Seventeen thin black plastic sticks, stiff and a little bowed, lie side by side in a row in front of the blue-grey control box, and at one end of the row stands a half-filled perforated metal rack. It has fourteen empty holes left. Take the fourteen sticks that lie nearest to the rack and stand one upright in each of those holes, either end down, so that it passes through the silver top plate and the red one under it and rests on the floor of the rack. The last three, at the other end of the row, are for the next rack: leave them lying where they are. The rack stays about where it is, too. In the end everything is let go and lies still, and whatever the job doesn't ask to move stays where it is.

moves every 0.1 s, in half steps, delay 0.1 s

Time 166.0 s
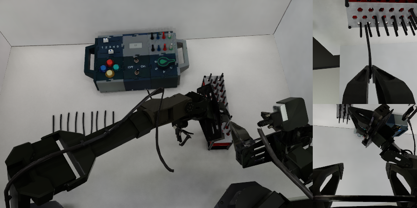C564 R550633308470557576406494468072 L553678328566573514490490599003

L493526498
L493520498
L493516498
L493514498
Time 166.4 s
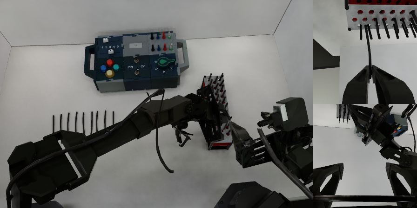C564 R550633308470557576406494468072 L553679328566573514490490599003

L493512498
L493510498
L492512497
L494508500
L497504500
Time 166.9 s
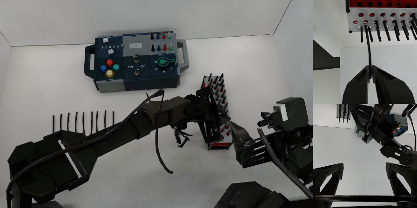C564 R550633308470557576406494468072 L552681327566574514490490599003

L499500501
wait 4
L499502501
L497508503
L500514500
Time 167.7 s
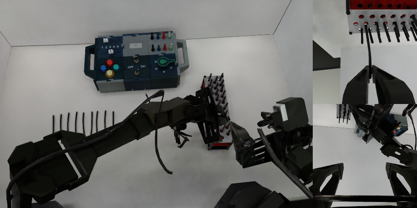C564 R550633308470557576406494468072 L552681327566574514491489599003

L500518500
L500518500
L499512501
L500506500
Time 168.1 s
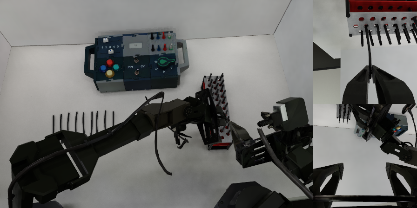C564 R550633308470557576406494468072 L552683327566574514491489599003

L499504501
L499504501
L500504500
L499504501
hold
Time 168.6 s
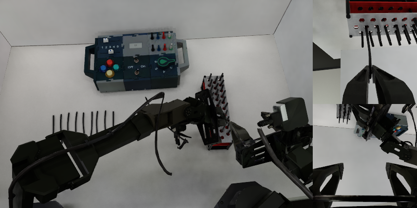C564 R550633308470557576406494468072 L552684327566574514491489599003

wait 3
L499510501
L499518501
L499524501
L500526503
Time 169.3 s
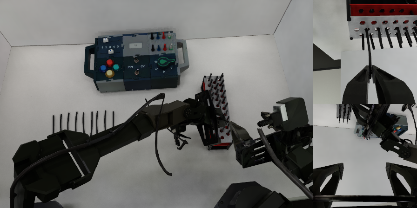C564 R550633308470557576406494468072 L552686327566574514491490599003

L500528503
L500530503
L500534503
L500534503
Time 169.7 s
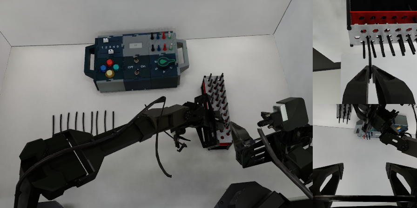C564 R550633308470557576406494468072 L552692327566574514491490599003

L500526503
L498522504
L498520504
L499522501
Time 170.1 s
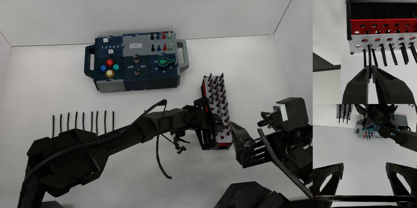C564 R550633308470557576406494468072 L552696327566574514491490599003

L497518503
L500510503
L499510501
L499514501
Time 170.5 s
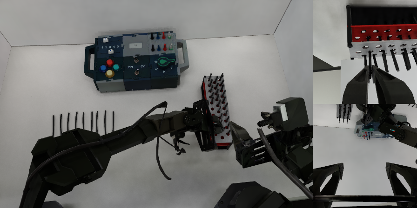C564 R550633308470557576406494468072 L552699327566574514491490599003

L499516501
L500510503
L499504501
hold
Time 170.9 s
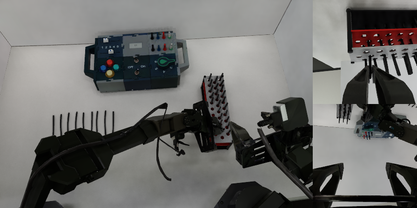C564 R550633308470557576406494468072 L552701327566574514491490599003

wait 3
L498498504
hold
hold
L499498501499500501514
L499498501499500501507
L500498503
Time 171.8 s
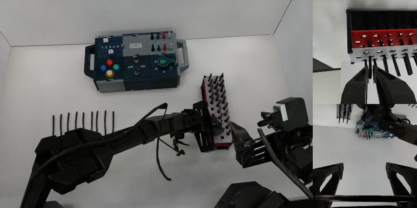C564 R550633308470557576406494468072 L551702327565575513491490599012

L504496502
L494488500501500499505
L486484497503502500505
L462484495511508506500
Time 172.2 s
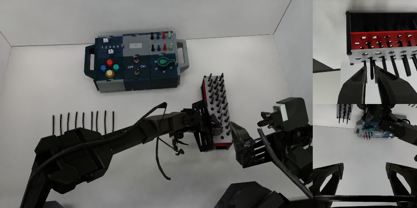C564 R550633308470557576406494468072 L550702327565575513491490599013

L442482494520514509500
L427496495528520515500
L420510494531522518500
L448506494521514513500
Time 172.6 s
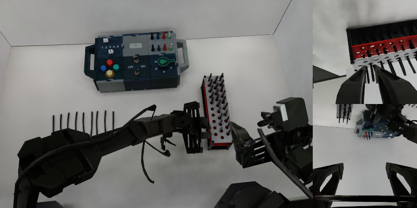C564 R550633308470557576406494468072 L539703326560578517504476597013

L448510492521514513500
L437514491525518515500
L445512492521516513500
L441510496521514513500
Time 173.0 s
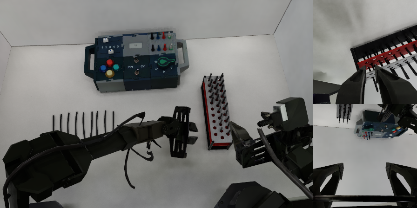C564 R550633308470557576406494468072 L529706325555581521515466593013

L431514494524518516500
L441512496519514515500
L436516497521514516500
L429518493525520520500
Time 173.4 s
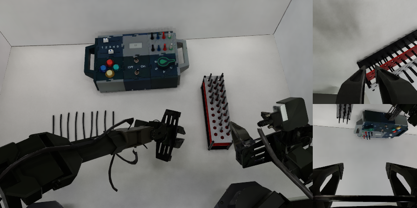C564 R550633308470557576406494468072 L519709324550583526527457586013

L445514494521516516500
L442514497522516518500
L432518493526520522500
L421518495530524526500
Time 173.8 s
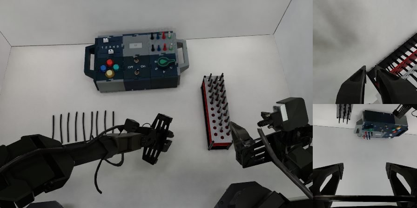C564 R550633308470557576406494468072 L509713323544584532541449576013

L417518496530526529500
L418514498529524530500
L419514499527522532500
L422512499526518530500
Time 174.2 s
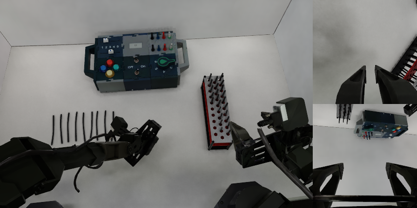C564 R550633308470557576406494468072 L496715324536584541562446557013

L422510499525516529500
L424508501526518530500
L426506501526522533500
L431504502526522533500
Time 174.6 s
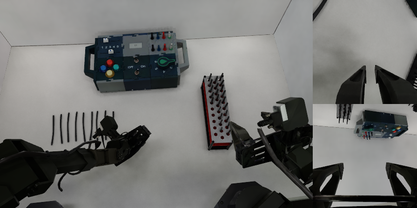C564 R550633308470557576406494468072 L483716324526582551577450541013

L432500504525522535500
L433498505525522535500
L435500507523520536500
L438502507523520536500
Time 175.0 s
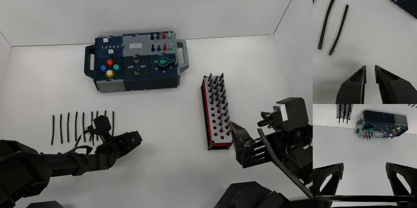C564 R550633308470557576406494468072 L473716326518578560589462523013

L442504506522520537500
L445510506522520540500
L446518504519520543500
L452526502515516539500
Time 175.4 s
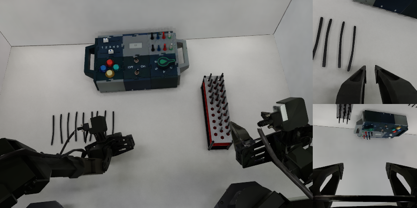C564 R550633308470557576406494468072 L465716329509571570598480508013

L462530500509514533500
L468530498506512527500
L475524497505510523500
L482524495504506516500
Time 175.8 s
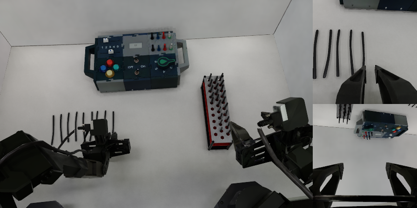C564 R550633308470557576406494468072 L460719330504568574600494500013

L486524497501504510500
L490524496500504508500
L492524497498502507500
L494520500500502506500
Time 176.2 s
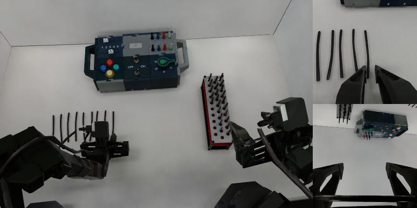C564 R550633308470557576406494468072 L459722330502567574600499498013

L494516500
L496510498
L496506498
L496506498
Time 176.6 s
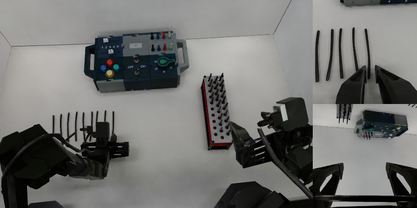C564 R550633308470557576406494468072 L459723330502567574600500498013

L496506498
L497506497
L497504497
hold
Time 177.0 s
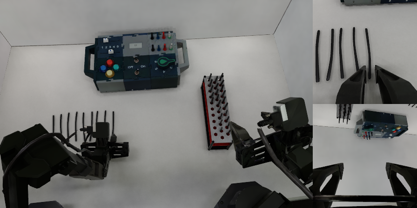C564 R550633308470557576406494468072 L459724330501567574600500498013

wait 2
L499506499
L499514499
L499516499
L499516499
